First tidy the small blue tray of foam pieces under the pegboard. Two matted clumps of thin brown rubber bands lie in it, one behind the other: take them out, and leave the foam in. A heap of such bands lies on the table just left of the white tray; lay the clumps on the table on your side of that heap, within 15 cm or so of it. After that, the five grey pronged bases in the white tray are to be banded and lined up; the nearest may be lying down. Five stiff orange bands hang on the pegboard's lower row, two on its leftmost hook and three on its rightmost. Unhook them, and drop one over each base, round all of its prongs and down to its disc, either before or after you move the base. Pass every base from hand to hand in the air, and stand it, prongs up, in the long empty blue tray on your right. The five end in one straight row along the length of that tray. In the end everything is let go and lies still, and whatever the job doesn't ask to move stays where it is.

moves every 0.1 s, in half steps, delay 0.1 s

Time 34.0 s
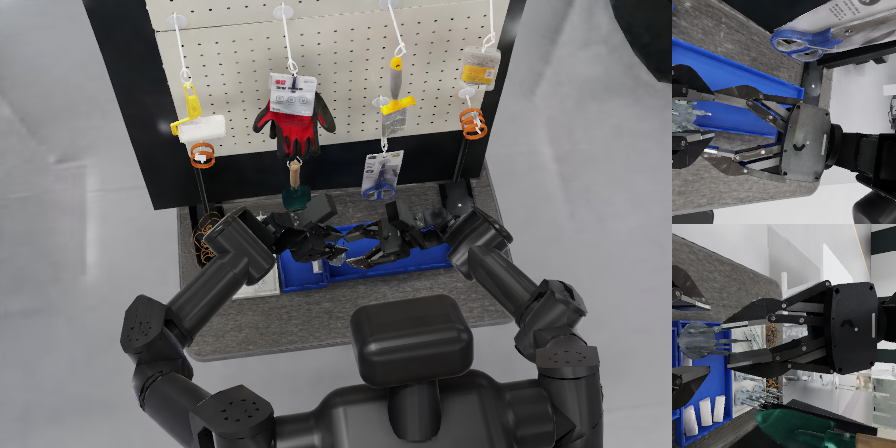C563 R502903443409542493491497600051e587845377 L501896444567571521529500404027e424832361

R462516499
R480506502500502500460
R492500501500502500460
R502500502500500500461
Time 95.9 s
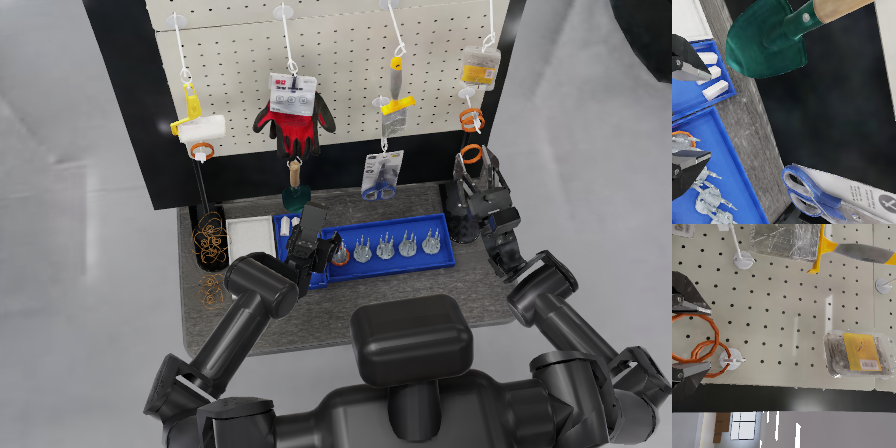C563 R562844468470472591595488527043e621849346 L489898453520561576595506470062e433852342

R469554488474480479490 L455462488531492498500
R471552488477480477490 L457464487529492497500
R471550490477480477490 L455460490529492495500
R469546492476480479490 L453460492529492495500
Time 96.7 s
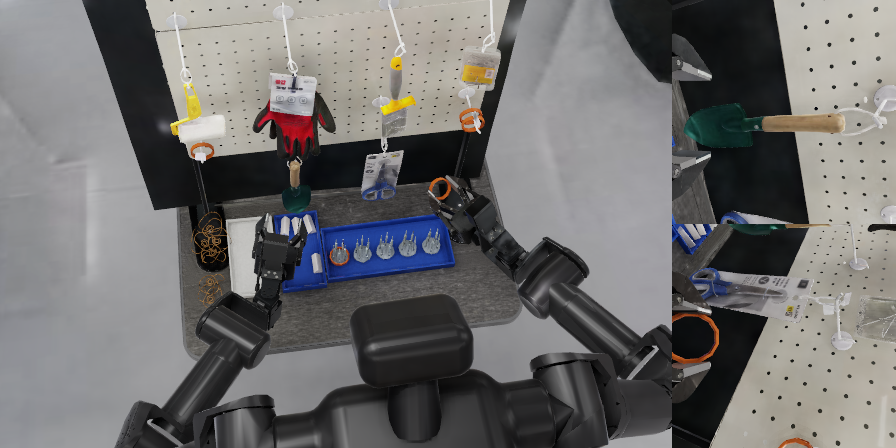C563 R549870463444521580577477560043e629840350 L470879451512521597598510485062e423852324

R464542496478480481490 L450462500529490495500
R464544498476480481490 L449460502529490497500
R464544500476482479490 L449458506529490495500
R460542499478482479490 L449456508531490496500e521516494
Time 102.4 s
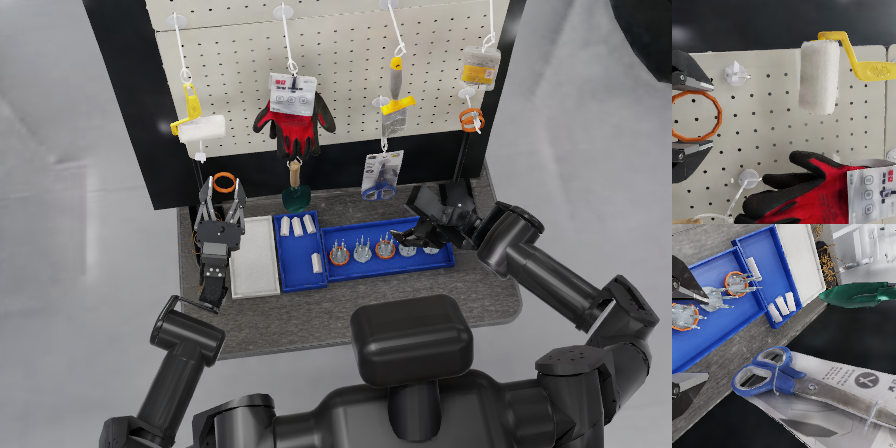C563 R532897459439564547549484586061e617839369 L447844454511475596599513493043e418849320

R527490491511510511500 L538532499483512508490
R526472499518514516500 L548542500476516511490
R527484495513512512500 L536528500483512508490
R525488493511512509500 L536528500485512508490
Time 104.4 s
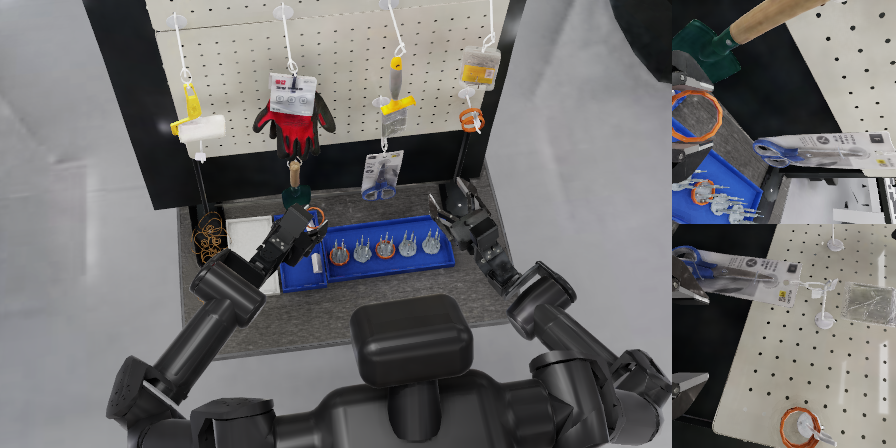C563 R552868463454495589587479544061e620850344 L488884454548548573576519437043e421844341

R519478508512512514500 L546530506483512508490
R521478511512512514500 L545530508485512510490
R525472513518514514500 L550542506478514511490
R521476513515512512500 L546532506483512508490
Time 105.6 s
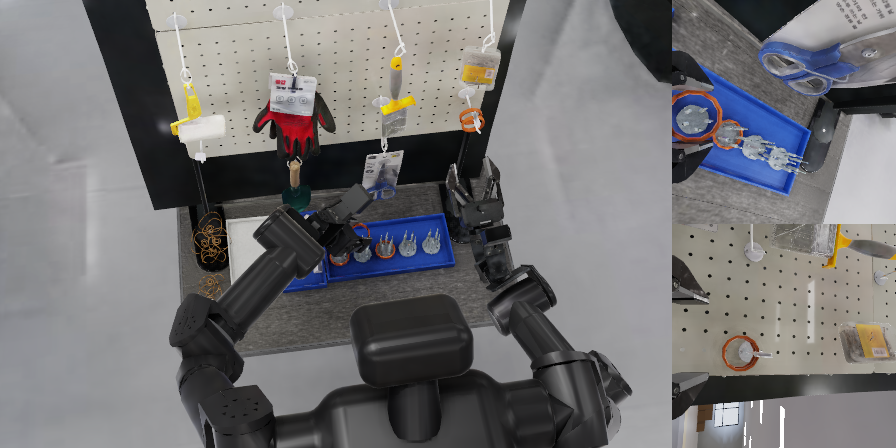C563 R563852469481458589598494518061e604857349 L512907455551578536555503416043e444839366

R507492505503504504500 L508510503496502502490
R505492505503504504500 L504508502496504502490
R507488505505506505500 L502510502
R509488507507506505500 L502512504498502504490
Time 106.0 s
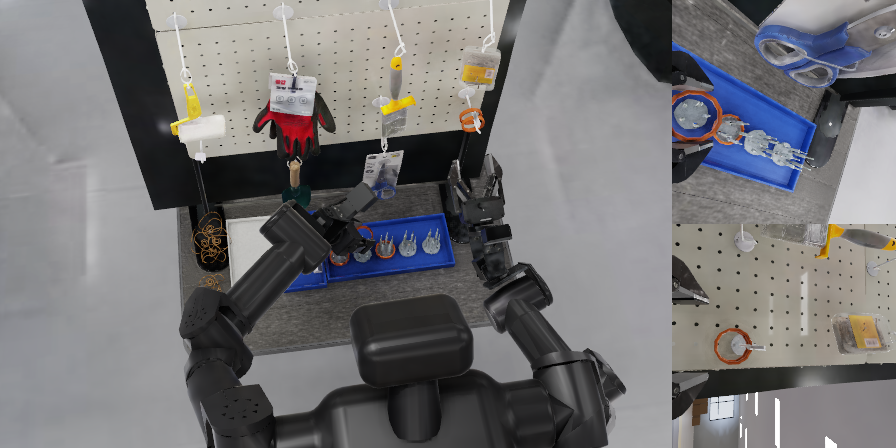C563 R565850470485455588599497515061e602857350 L514909455550580532553501415043e448838369

R509488507507504505500 L502514502496504503490
R507490507505504505500 L502512502
R503494504 L500506504
R502498502
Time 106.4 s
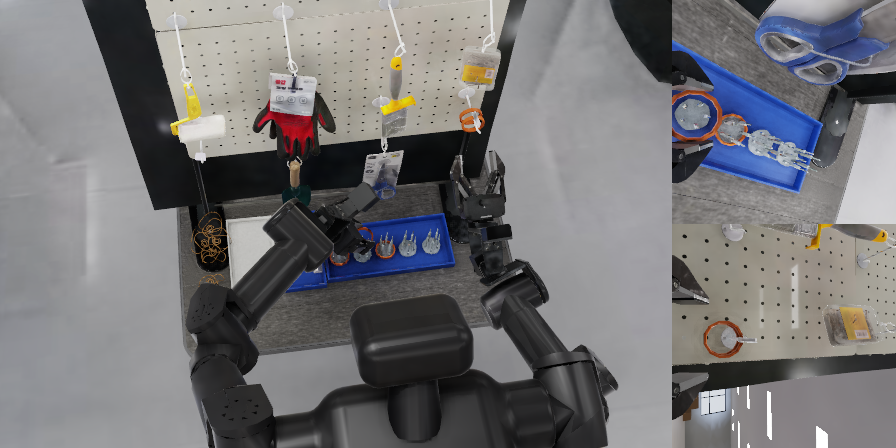C563 R566848471489450586599500512061e599857352 L514912456549582529551500414043e450837370

hold
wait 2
R500490516 L502510500
R496482532 L504520500
R494472546 L502528498
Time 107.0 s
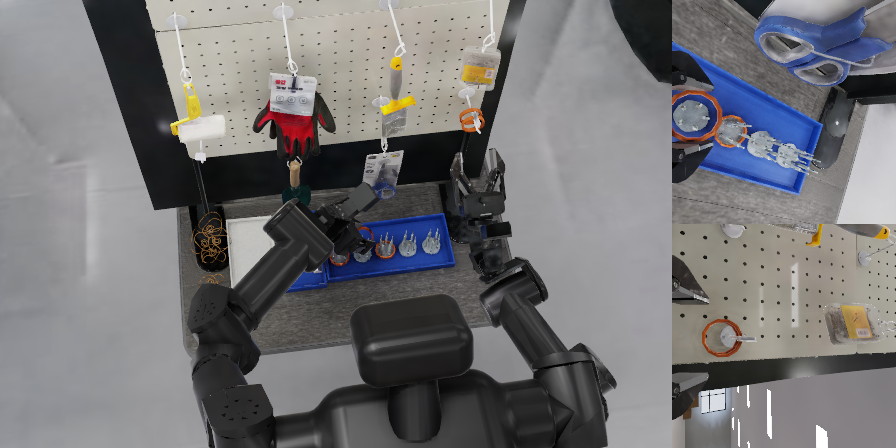C563 R566847473490450586599500512061e598857354 L514913456549582530551500414043e451837370

R494468552 L502532498
R492470545 L500530498
R493474537 L500526496
R495486522500500500460 L498516496498500500514
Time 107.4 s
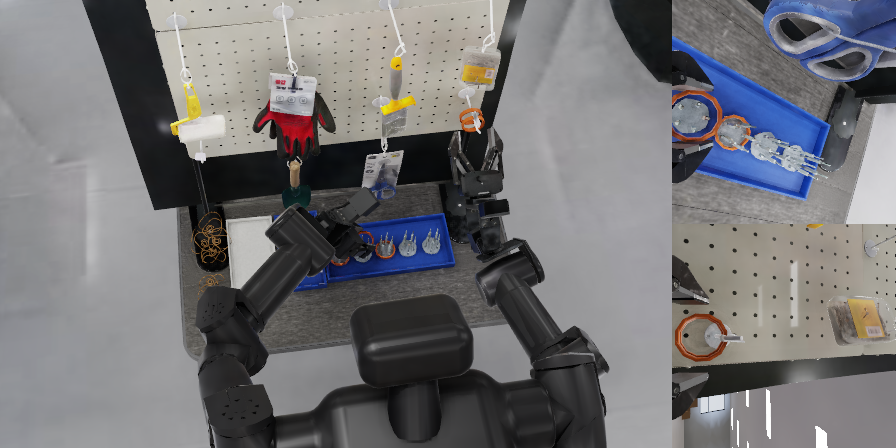C563 R565842482490450586599500512061e595855360 L514918456549582530551500414043e454838370

R497494508500500500460 L500508498498500500507
R498502500500500500460 L500502500500500500505
R498502500500500500460
R500502500500500500460
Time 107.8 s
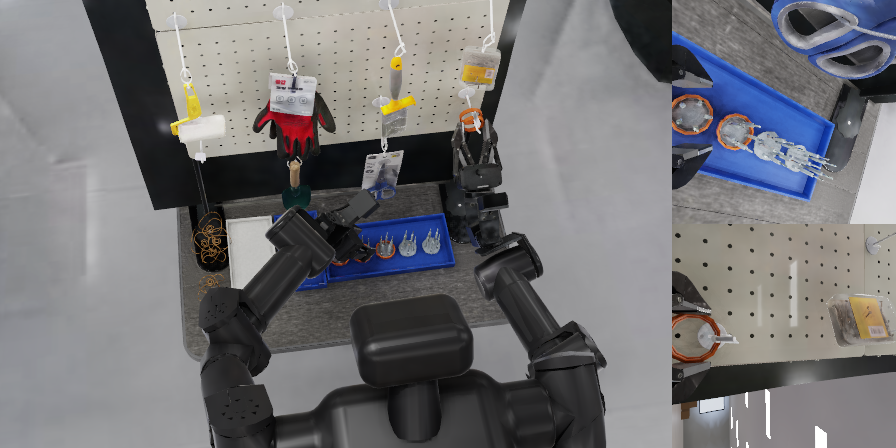C563 R565840484490450586599500512043e595854362 L514920456550582529551500414050e455838370

R500502500500500500460
R500486498 L498490500
R500470496e533494494 L498480498
R506468465496496498490e565498464 L498466498
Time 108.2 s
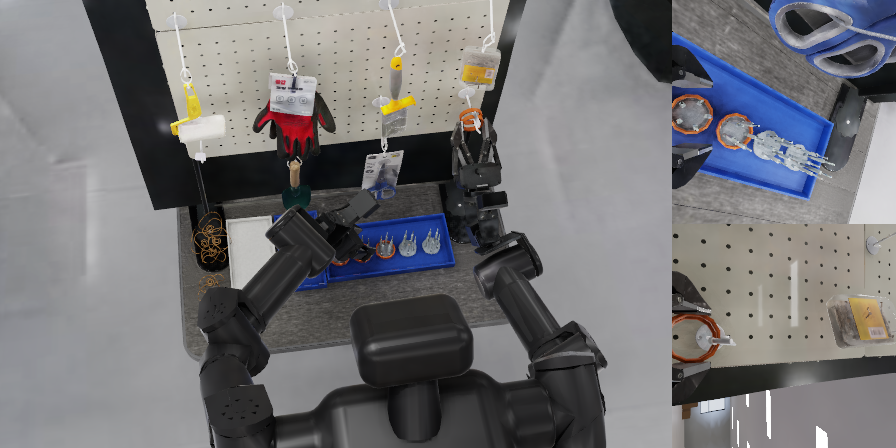C563 R564839484490450586599500511043e596854361 L514919456549582529551500414050e454838370

R505478438493492491490 L500454498
R508496449495496493490 L500464500e477484507
R506514448489494491490 L485470492500488498540e463494493
R504520438483488488490 L464470484502480500540
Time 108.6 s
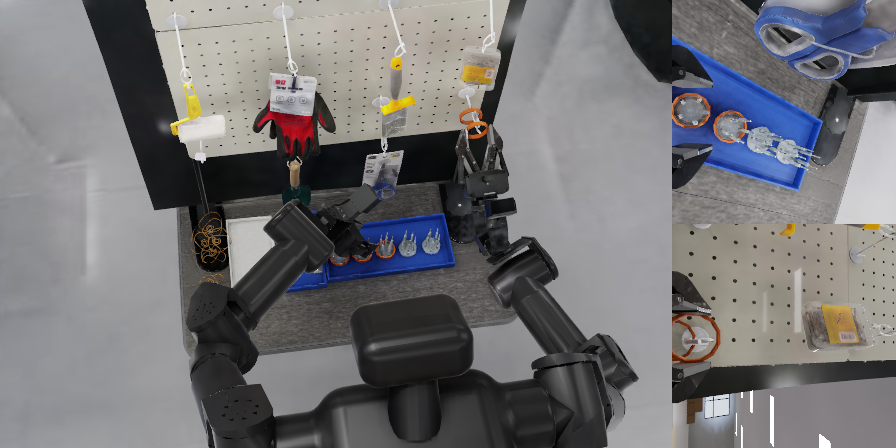C563 R565835475486454588599497515043e609853353 L514912455549582530553500415055e449837370

R496538447480484481490 L459474475502476498540
R487556472477482477490 L459484471500474498529
R482560486474480479490 L457490469500474498517
R481554488474480479490 L457488471500474498508
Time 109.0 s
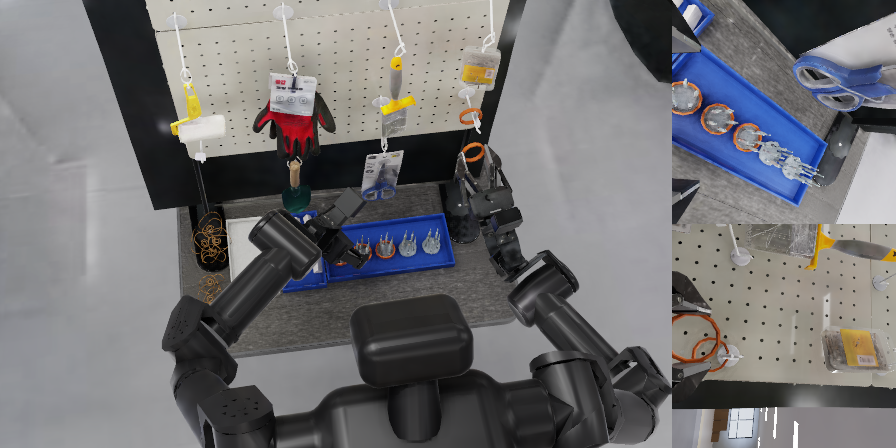C563 R563843468471471591596488527043e621849346 L505907451542581540567501426102e440840363

R479554487475480477490 L457490469500474498500
R479554489477480477490e529476497 L457490471500474496500
R481554490476482479490e522480501 L455492468500472496500
R483554490474482481490 L455490470500472498500
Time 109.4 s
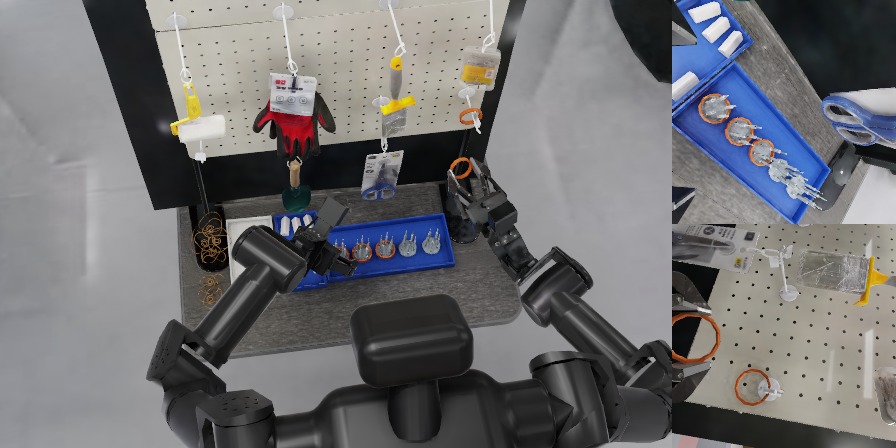C563 R558855466455494589588480543043e628843346 L496905446535581548580502440107e435846354

R481552490476480479490 L457490469500474498500
R481548494477482477490 L455490470502474498500
R478548495476482479490 L454492468502472498500
R476544495478480479490 L455492468500472496500
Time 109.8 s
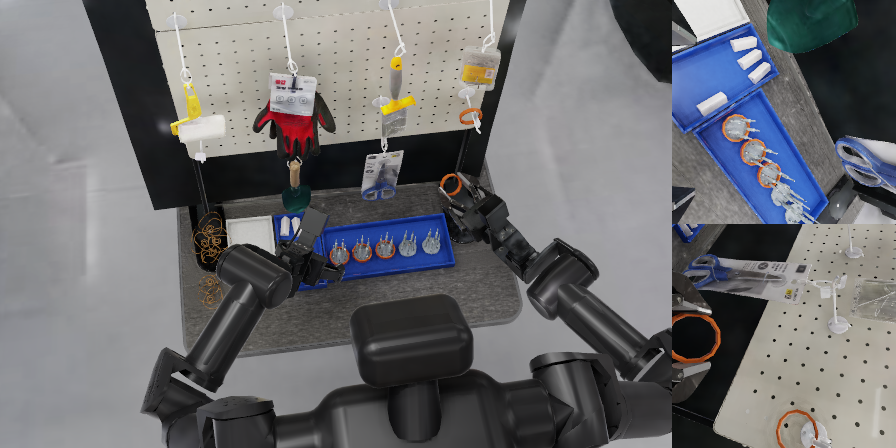C563 R554868464445518581578477558043e631839348 L487902440525579555590503456107e434851344

R478546495478480479490 L457492469500472496500
R480548498476482479490 L459490471500474498500
R480546500476482479490 L459492469500474498500
R476544499478482481490 L457490471500472496500
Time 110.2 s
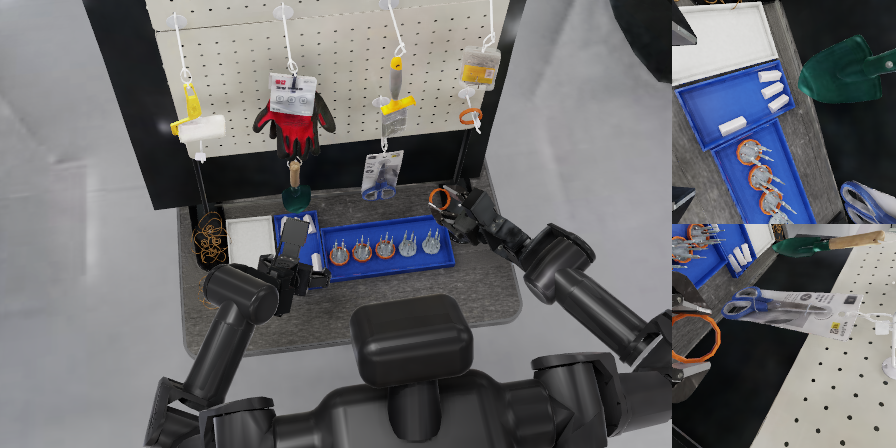C563 R550880461439541568566478572043e630837355 L478900435514579560597503475107e435856334

R474544501478482481490 L457492469500472496500
R472548499476482481490 L457490471502474498500
R471544503478482481490 L459490469502474498500
R471544503478480479490 L457492469500472496500e505508458
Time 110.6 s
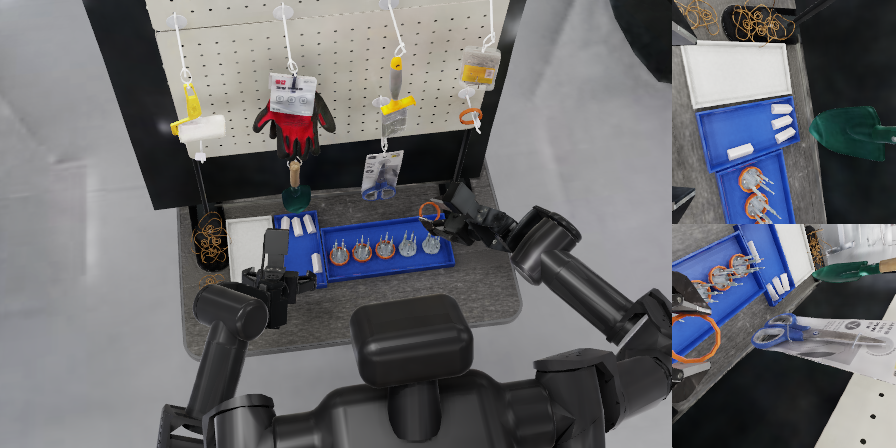C563 R546892460439561550552484584043e625836364 L468898429502578563600502494107e438860325

R471546503476480479490 L457492469500472496500e501506460
R471542503478482481490 L455492472500474500500
R479522506487490490490 L474494481500484498500
R483518506491492493490 L484496486500490498500
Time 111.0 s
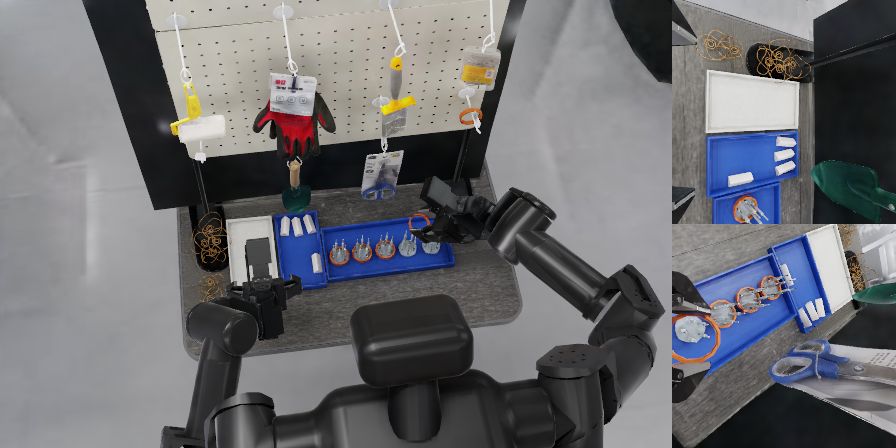C563 R541902459443576531540492591043e617835374 L460896424491577563599501512107e440861317

R490526503489492491490 L481496488502488498500
R488526501489492491490 L483496488502488498500
R490518503493492493490 L485498488500490498500e492498487
R492512503495494495490 L489496493500494498500e487496492
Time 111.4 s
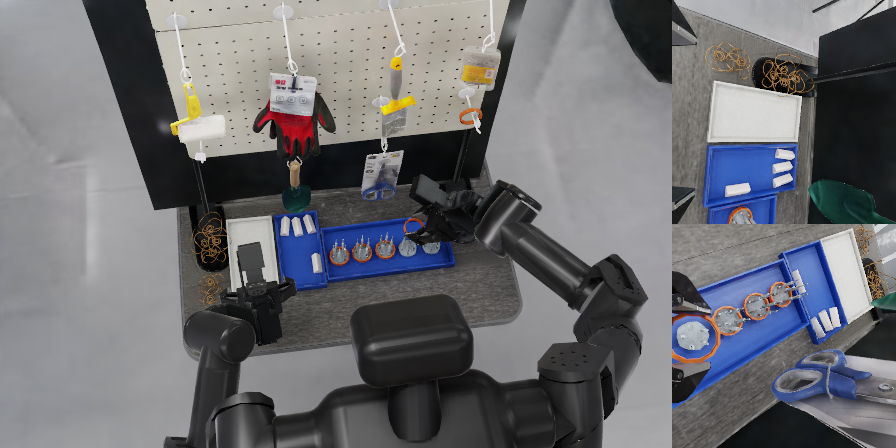C563 R539907459447582522534497594043e611834378 L457895421487577563598500520107e441862314

R494512503497496496490 L491498495500496500500
R496512503496496498490 L493498495
R498512502496496498490 L493498495500496500500
R500512502496498498490 L493498495500494500500
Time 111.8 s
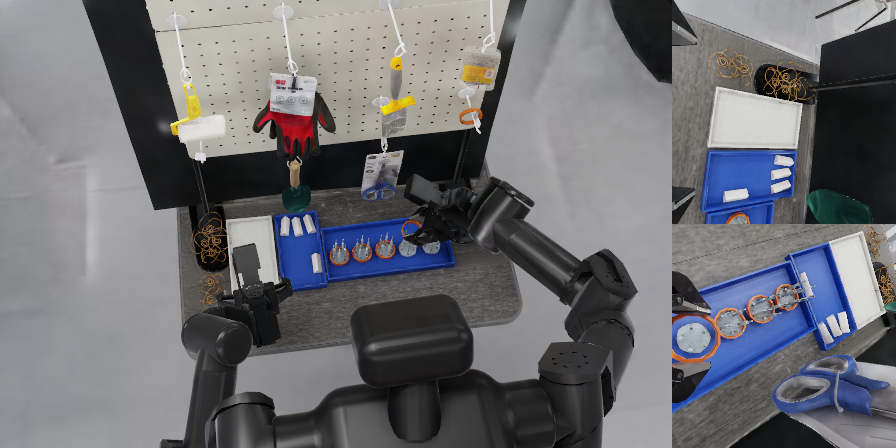C563 R539910459448583518531499595043e608834381 L455895421486577562597500522107e440862313

R498512502496498498490 L495498495
R498506502 Le490496497
R496500502 Le490496499
hold
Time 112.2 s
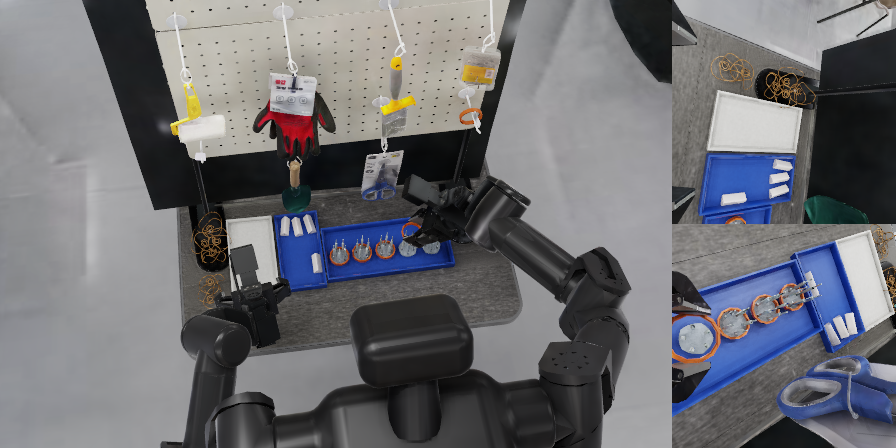C563 R539912459450585516530500595043e605834382 L454895420484577562597500525107e440862312

hold
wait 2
R498510502
R494520501
R496528500
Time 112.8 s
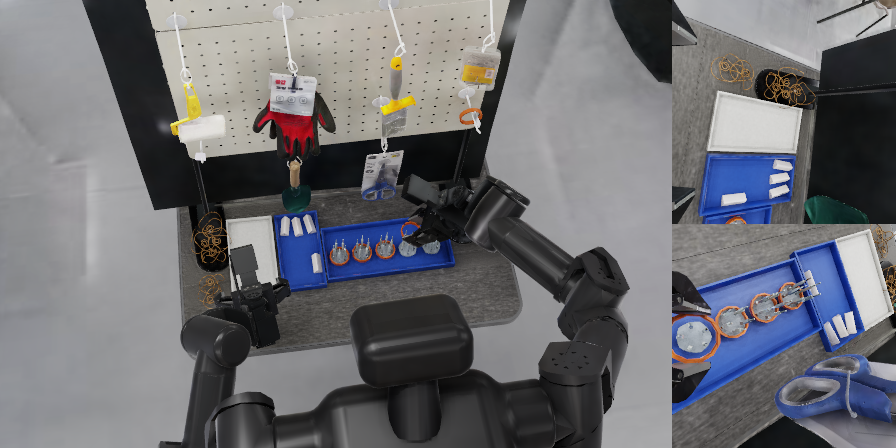C563 R538913460449585516530500595043e604834382 L454894420484577562597500525107e440861312

R496532498
R500534496
R501530494
R500518496500500500514
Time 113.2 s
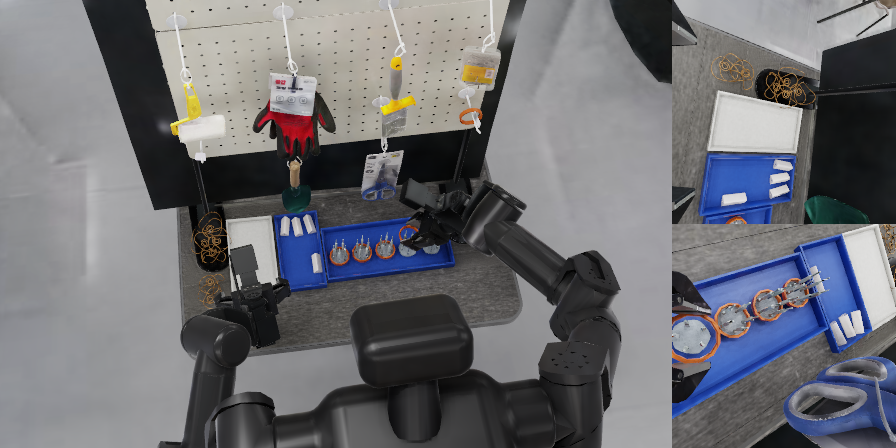C563 R538918460449585516530500595043e601836382 L454895420484577562597500525107e439861312

R500508498500500500507
R500504498500500500505
hold
hold
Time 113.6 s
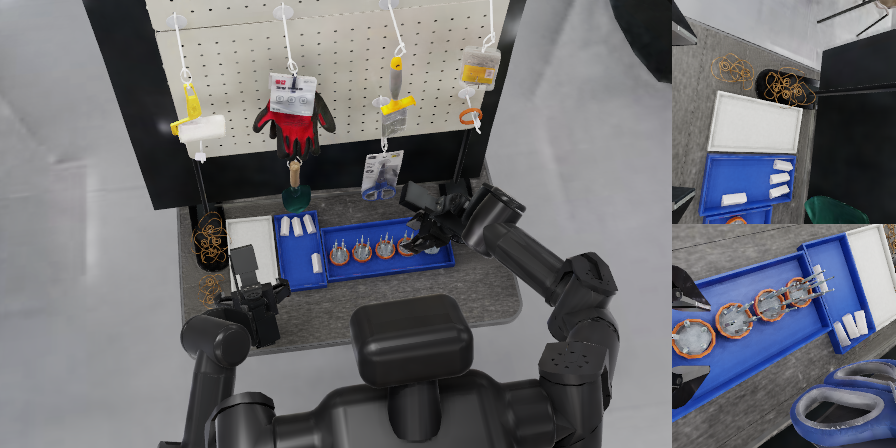C563 R538920459449585516530500595050e601836382 L454895420484577562597500525107e439861312

hold
R500484498
R500466498
R506442499507504505513
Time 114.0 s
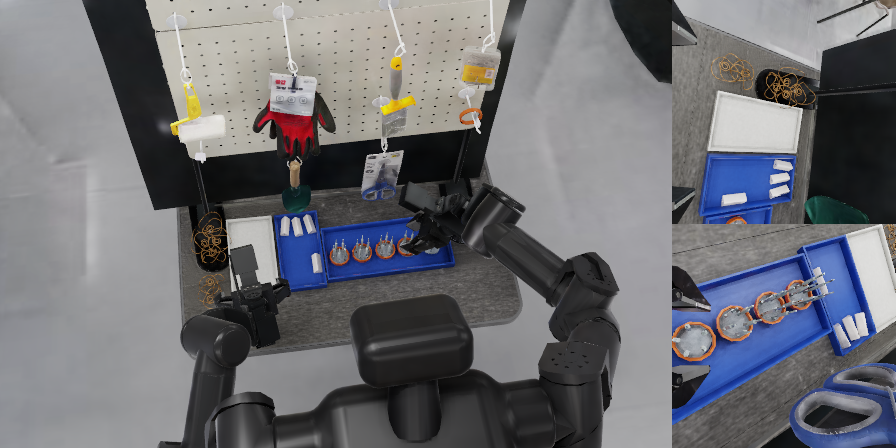C563 R538918458449585515530501595049e602836381 L454895420484577562597500525107e439861312

R512424501513508510513
R522436499518514514509
R526450499524518519500
R529464491524520521500
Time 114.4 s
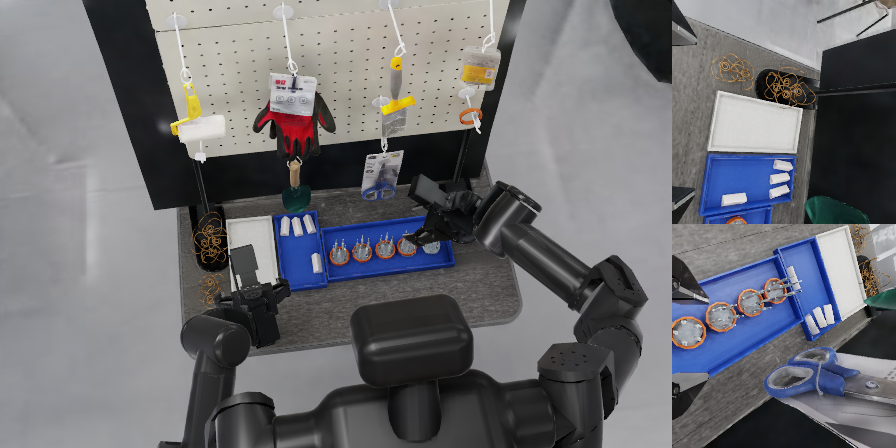C563 R539904460444578529537492593061e613835376 L454895420484577562597500525107e439861312

R529466491522520521500
R529466491522518521500
R529466493524518521500
R529468491524520521500
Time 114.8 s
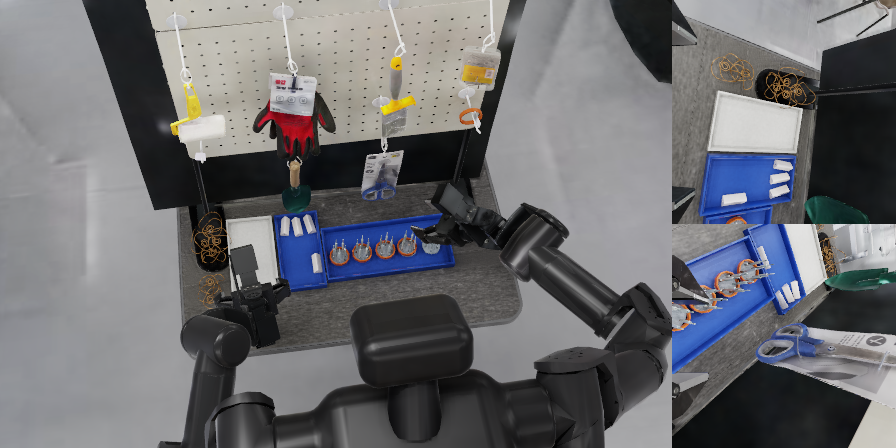C563 R543895460438561550551483584061e623837365 L454895420484577562597500525107e439861312

R527468491522520521500
R527466495522518521500
R526464499524518521500e508520449
R526466501524520521500e500524452
